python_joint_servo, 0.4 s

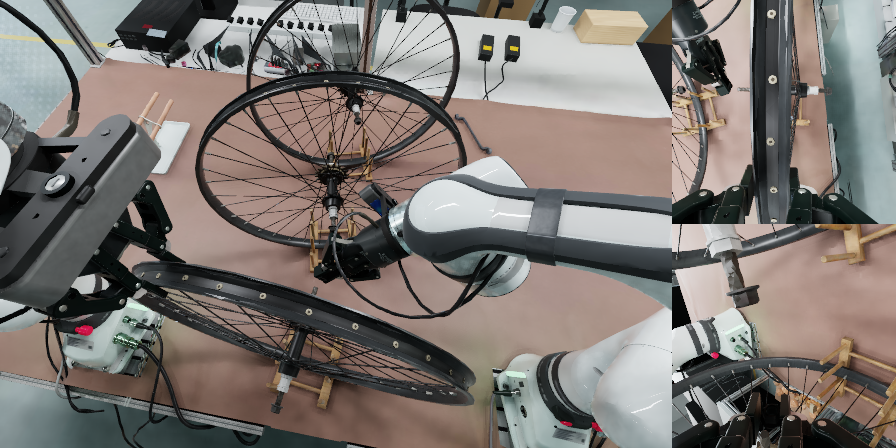R joints 47 -21 25 -150 84 145 6, 94 -9 280, -28 69 -67, -8 -71 -70, 19. L joints -39 -51 -30 -122 -30 89 31, -20 145 514, -2 -22 -98, -99 11 -1, 30. Camera -105 -63 839, 48 8 -87, 16 -99 0
right.servo_j([0.819, -0.365, 0.440, -2.616, 1.466, 2.530, 0.099])
right.gripper.move(0.019)
left.servo_j([-0.674, -0.893, -0.525, -2.137, -0.522, 1.548, 0.548])
left.gripper.move(0.030)

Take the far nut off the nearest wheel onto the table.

right.servo_j([0.819, -0.442, 0.396, -2.654, 1.384, 2.450, 0.053])
right.gripper.move(0.000)
left.gripper.move(0.000)
